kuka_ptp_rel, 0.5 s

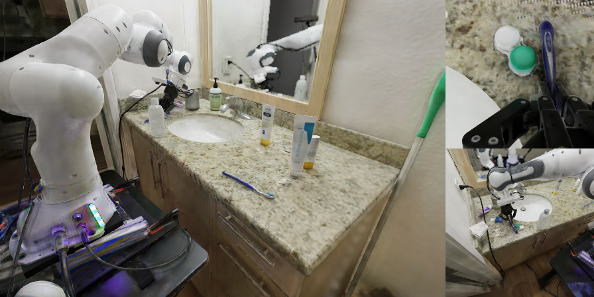R joints 25 61 14 -54 8 87 35, 507 417 15, -56 3 -82, 7 100 -1, 13. Camera -77 -568 386, 65 61 -45, 68 -73 1

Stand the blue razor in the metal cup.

PTP_REL {A1 0.08, A2 0.14, A3 -0.13, A4 0.25, A5 0.09, A6 -0.10, A7 -0.04}
GRIP(0.0)
